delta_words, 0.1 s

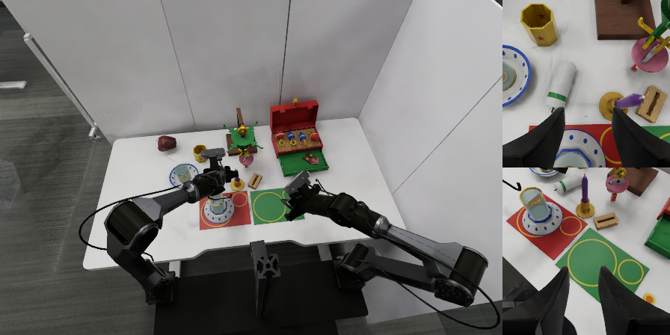R 105 763 383, -52 70 49, 69 0 73, 29. L -128 836 521, -1 80 60, 100 -5 9, 44. Camera 975, -1 84 55, 100 1 0

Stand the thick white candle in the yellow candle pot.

R right 0 open 1 L left 52 down 35 away 13 tipnear 8 cw 6 open 9
